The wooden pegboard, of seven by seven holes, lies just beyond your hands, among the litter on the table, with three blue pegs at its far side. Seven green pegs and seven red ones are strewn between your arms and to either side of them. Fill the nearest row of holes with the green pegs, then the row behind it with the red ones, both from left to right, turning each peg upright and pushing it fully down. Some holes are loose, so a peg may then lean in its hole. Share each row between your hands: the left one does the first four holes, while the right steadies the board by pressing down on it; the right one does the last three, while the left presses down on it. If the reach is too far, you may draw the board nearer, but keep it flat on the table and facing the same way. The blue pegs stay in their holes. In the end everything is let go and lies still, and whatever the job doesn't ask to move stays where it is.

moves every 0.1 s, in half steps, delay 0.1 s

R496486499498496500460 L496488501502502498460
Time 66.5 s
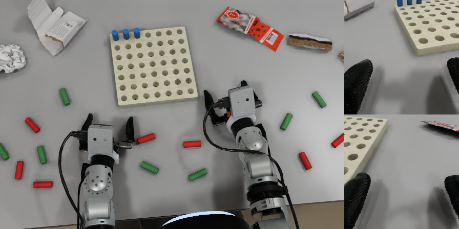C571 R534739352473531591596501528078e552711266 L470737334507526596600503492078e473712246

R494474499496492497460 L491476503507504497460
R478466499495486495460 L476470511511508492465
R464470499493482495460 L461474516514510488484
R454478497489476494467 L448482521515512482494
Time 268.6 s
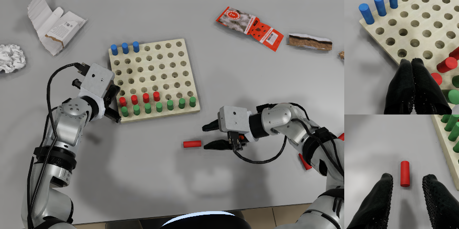C571 R521733319415553493492500600030e576683287 L473732350541563566586499448000e452690276

hold
R492512499 L503508507
R486524498 L504516511
R484536496 L504524515
R488542496 L502530510
R494540497 L503530509
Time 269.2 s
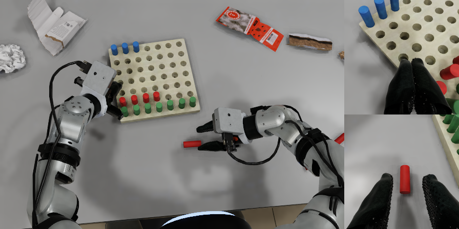C571 R518736319414551493492501600030e573686287 L474734352541562567586499449000e454690278

R498536498 L501530506
R505528497 L500526502
R507524495 L498524500
R507518495499498496470 L499520496
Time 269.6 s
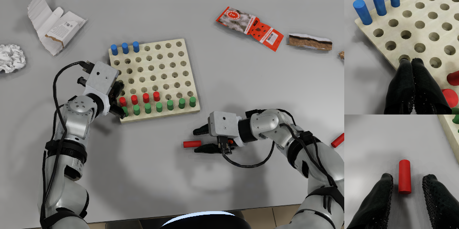C571 R517741319414551494493500600030e570689288 L474737354540562568586499450000e458691280

R505514493499498496470 L499520492
R505510495499498496483 L499516492
R505510495499498496489 L499518490
R505508493499498496489 L499520490
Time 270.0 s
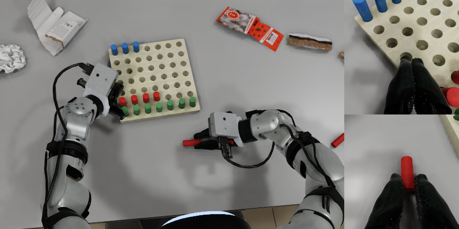C571 R517742319414551494493500600012e569690288 L474739354540561568586499450000e459691281

R503506492499498496489 L500520488
R505492495 L500520488
R505478495 L500520486494502501500
R503480496 L500520486494502501500
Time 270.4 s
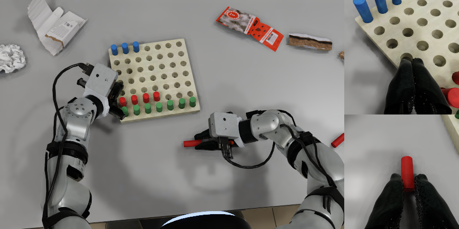C571 R518741319415553493493501600012e570689287 L474739354541560569586500449000e459691281

R496476499 L500520486493502503500
R496476501 L498520488493502503500
R496472501 L500520488493502503500
R496474501 L500518488494500501500
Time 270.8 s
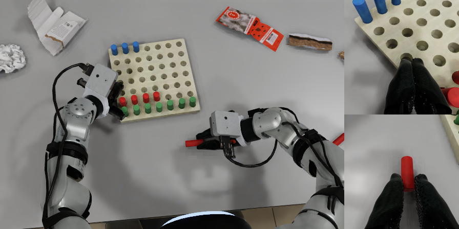C571 R518738318416554493492501600012e573686287 L474738354541560569586500449000e459691280

R498476502 L500518488494500501500
R497476504 L500518488494500501500
R497478504 L500518488494500501500
R497480504 L500518488494500501500
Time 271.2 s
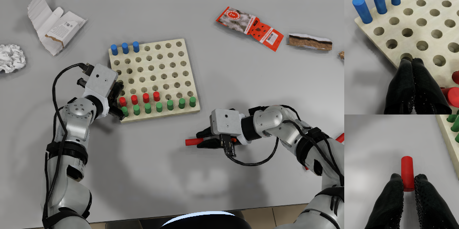C571 R518735318416554492492501600012e574684287 L474739354541559569586500448000e459691281

R497486504 L500518488494500501500
R497490504 L500518488494500501500
R497492506 L500518488494500501500
R497492506 L500518488494500501500
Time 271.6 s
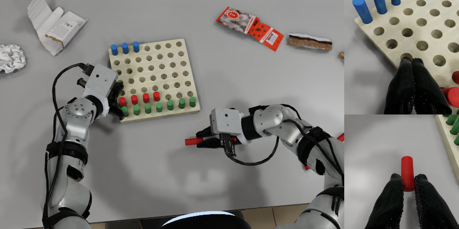C571 R518734318416554492492501600012e575683287 L474739354541559569586500448000e459691281

R499492506 L500518488494500501500
R499492504 L500518488494500501500
R500494502 L500518488494500501500
L500518488494500501500
L500518488494500501500
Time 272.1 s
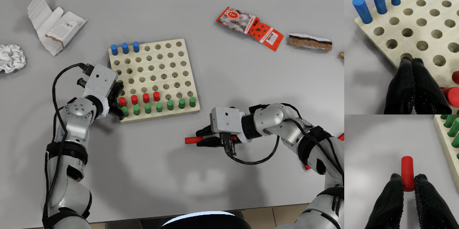C571 R517733318416553493492501600012e575683287 L474739354541559569586500448000e459691281

L500518488494500501500
L500518488494500501500
R500500500540476504490 L500518488494500501500
R500500500580452506490 L500518488494500501500
R502504498610432506490 L500518488494500501500
R501506492614426507490 L500518488494500501500
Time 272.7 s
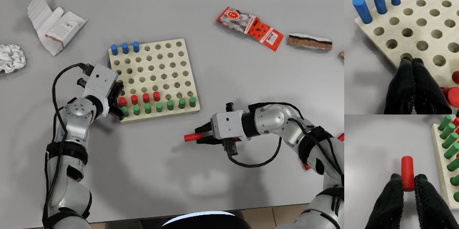C571 R517732320415552495478473594012e575683287 L474739354541559569586500448000e459691280

R497500495586446491490 L498518488493500503500
R496496499556470476490 L498518488493500503500
R488486512539488467490 L500518488494500501500
R475484521535492467490 L500518488494500501500
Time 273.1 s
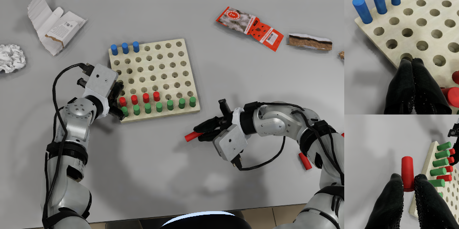C571 R517730321419559498452437561012e574682289 L474738354541559569586501449000e459691280

R476484527535494467490 L500518488494500501500
R480486527534494465490 L500518488494500501500
R484488528534492465490 L500518488494500501500
R485490530532490462490e479492517 L500518488494500501500
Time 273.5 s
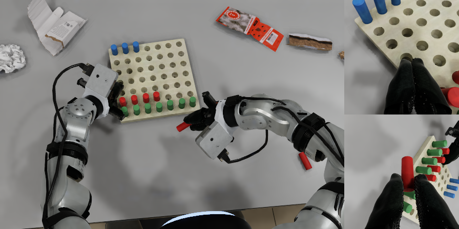C571 R512726326432572509438436545012e574677291 L474738354541559569586501448000e459691280

R483494530530488462490e473494520 L500518488494500501500
R481488534532488464490 L500518488494500501500
R484486538532486464490 L500518488494500501500
R487492534530484462490 L500518488492500501500
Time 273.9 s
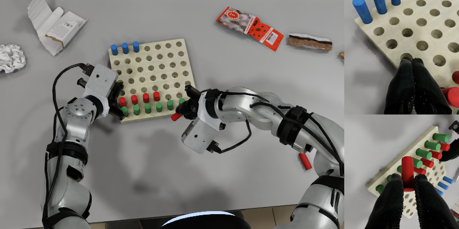C571 R508723331447583518422444528012e569675295 L474738354541559569586501448000e459691280

R487498534528482462490 L500518488492500501500
R492498539526484459490 L498518488494500501500
R492502539524482459490 L500518488494500501500
R492504539524480459490 L500518488494500501500
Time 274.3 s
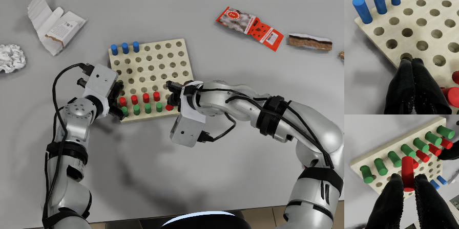C571 R504722336462589526410458510012e561671299 L474738354541559569586501448000e459691280

R496510538522480461490 L500518488494500501500
R498514538522478459490 L500518488494500501500
R503522533520476459490 L498518488494500501500
R508528529520476459490 L500518488494500501500
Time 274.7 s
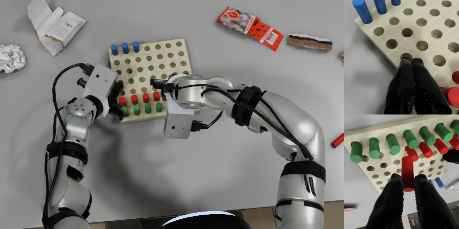C571 R501723341477591533403478493012e551669302 L474738354541559569586501448000e459691280

R511528522515480466490 L500518488492500501500
R512526516512484471490 L500518488492500501500
R512516512509490481490 L498518488492500501500
R509512509506494489490 L498518488494500501500
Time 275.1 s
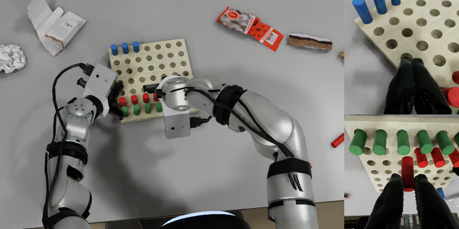C571 R502727343488592538402495481012e543669302 L474738354541559569586501448000e459691280

R507512509505498495490 L500518488494500501500
R505512509505498497490 L500518488494500501500
R505514507 L500518488494500501500
R505514507 L499518490494500501500
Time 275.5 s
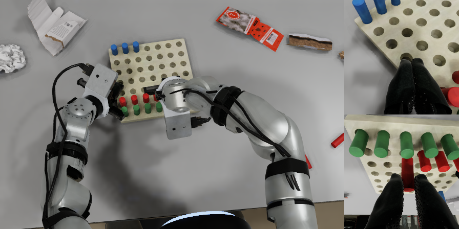C571 R502729344489592538402497479012e542670302 L474738354541559569586501448000e459691280

R505514505 L499518490494500501500
R507512505503500494490 L500518488494500501500
R507508505 L502516488494500501500
R505506505 L499516490494498501500
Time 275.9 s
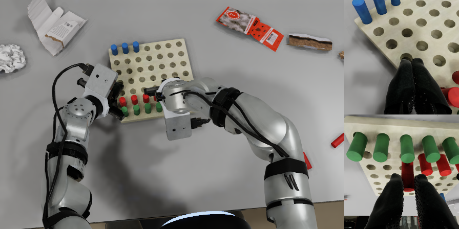C571 R502730344489592539402497479012e542671302 L474739354542559569586500448000e459691281

R505504505 L498516488494498501500
R505504505 L498518488494500501500
R506504503 L500518488494500501500
R504504503 L498518488492500501500
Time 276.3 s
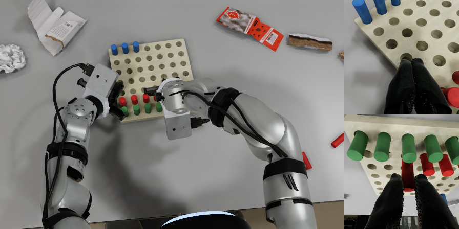C571 R502731344490591539402499479012e541671302 L474738354541559569586501448000e459692280

L501516490494500501500
L499516490492500501500
L499516490494500501500
L499516490494500501500
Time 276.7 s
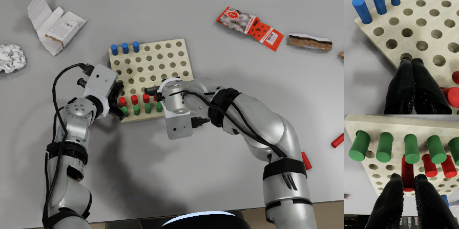C571 R503731344491591540402500479012e541671302 L474739354541559569586501448000e459691280

L501514490
L499516490494500501500
R500504500 L499516490494500501500
R500510500 L498518488494498501500
R500512500 L499516490
R502510502 L499516490494500501500
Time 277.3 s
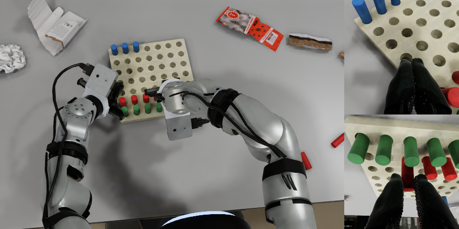C571 R502732344491592539402500478012e541672302 L474739354541559569586501448000e459691281

R502508502 L498518488494500501500
R499506504 L500516488494500501500
R499504504 L499516490494500501500
R499504504 L499518490494500501500
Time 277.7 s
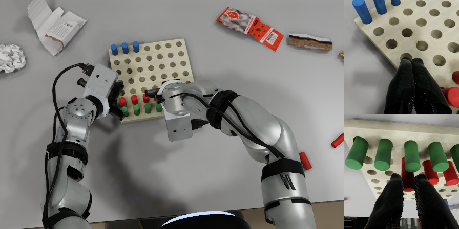C571 R502734344491591539402499479012e540673301 L474739354541559569586501448000e459691280

R502506502 L498518488494500501500
R502508502 L499514490494500501500
R500512500506500501490 L499516490494500501500
R501514496514500502490 L498518488494498501500
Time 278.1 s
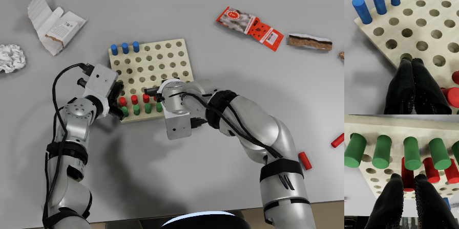C571 R502734345490591540402499479012e540673301 L474738354541559569586501448000e459691281

R501514496522500503490 L498516490494498501500
R499512496524500504490 L499516490494500501500
R498508498516500500490 L498518488492500501500
R500504498508500499490 L498516488494500501500
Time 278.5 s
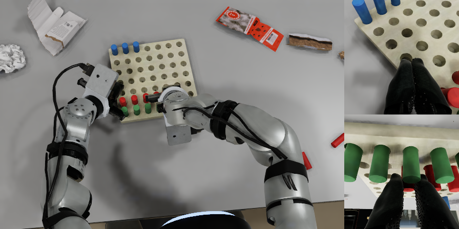C571 R502737345489586550402499479012e543676301 L474739354541559569586501448000e459691280

R502504498 L499516490494500501500
L498516490494498501500
L498518490494498501500
R500502498 L499516490494500501500
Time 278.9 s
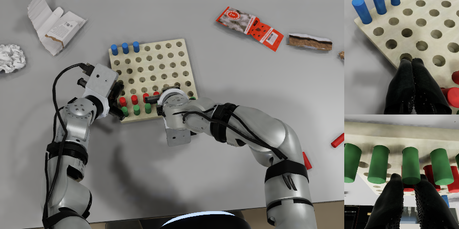C571 R502737345489585552402500479012e544677301 L474739354541559569586501448000e459691281

L498518488494500501500
L498516490494500501500
L499516490494500501500
L498518490494498501500
L499516490494500501500
R500500498500500500514 L499516490494500501500
R500500500500500500506 L500516488494500501500
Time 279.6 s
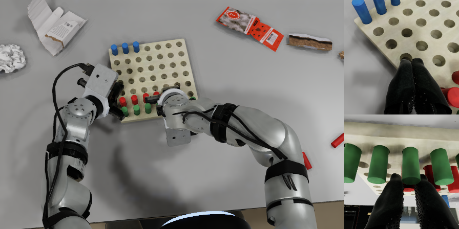C571 R502737345489585552402500479013e544677301 L474739354542559569585500448000e459691281

R500490500 L499516490494500501500
R495476505 L498516490493498503500
R495462505 L498518490493498503500
R493454505 L498516490494498501500
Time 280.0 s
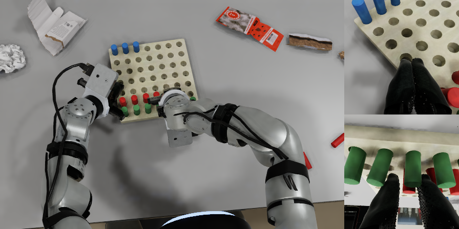C571 R503736345490585552402502479018e545676301 L474739354541559569586500448000e459691281

R500452500501504510500 L498516490494500501500
R503454496502510516500 L498518488494500501500
R522456489504518529500 L498518488494500501500
R536460477503524537500 L499516490
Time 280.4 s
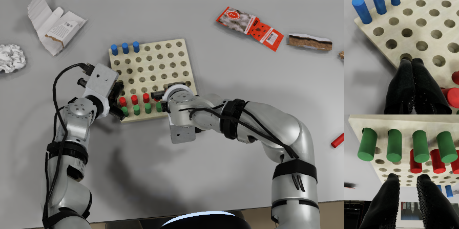C571 R505730345489584553402498483018e550673301 L474739354541559569586501448000e459691281

R551464467502524539500 L498516490494498501500
R548464465504522539500 L498516490494500501500
R541468470505516533500 L499516490494500501500
R541470470505516531500 L498518488494500501500
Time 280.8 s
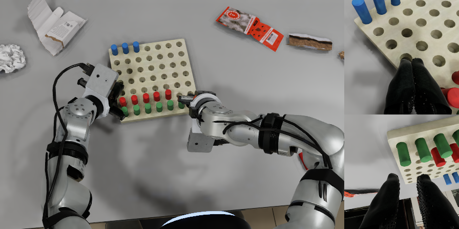C571 R517727339483582555402480499018e566674297 L474739354541559569586500448000e459691281

R545474468505516531500 L499516490494500501500
R549478471506516529500 L499516490494500501500
R547478471505516531500 L498516490494498501500
R549480469504518531500 L499516490494500501500
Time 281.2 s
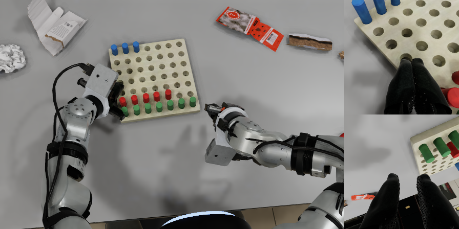C571 R528726333477579557407465511018e578673288 L474739354542559569586500448000e459691281

R549484469504518529500 L498516490494498501500
R547486467502518531500 L498518488494498501500
R554490465501518533500 L499516490494500501500
R553492469500518528500 L498516490494500501500
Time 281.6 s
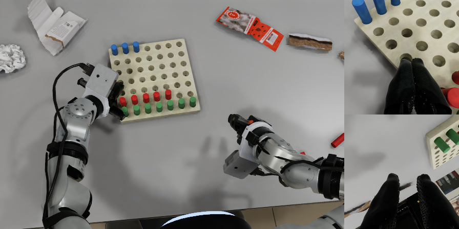C571 R539726326472575560415452521018e586670278 L474739354541559569586501448000e459691281

R551494467500518530500 L498518488494500501500
R552498465500518530500 L499516490494500501500
R556500466498520528500 L498516490494500501500
R554504464498520530500 L498518488494498501500
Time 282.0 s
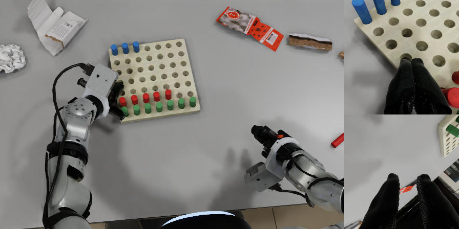C571 R550726320468571563427439531018e590664269 L474739354542559569586500448000e459691281

R560508460495522532500 L499516490494500501500
R556510466494520525500 L498516490494498501500
R555510468492524527500 L498518488494500501500
R558512464491526531500 L499516490494500501500
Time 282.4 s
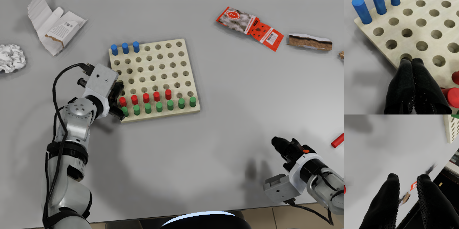C571 R559727314463566565442429539018e591659264 L474739354542559569586500448000e459691281

R562516463489532535500 L498518488494498501500
R558514466488534537500 L498518488494498501500
R551512471488534537500 L498516490494500501500
R547510473488534537500 L498518488492500501500
